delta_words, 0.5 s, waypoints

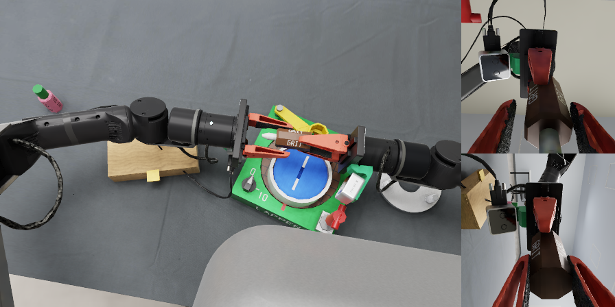R 129 583 214, -99 1 16, -1 -100 -1, 30. L 90 582 218, 99 0 -14, 14 1 99, 42. Camera 787, 0 95 32, 100 0 0

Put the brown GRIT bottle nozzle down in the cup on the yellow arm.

R up 1 near 2 tipaway 0 close 11 L left 1 down 1 near 1 tipaway 0 open 1
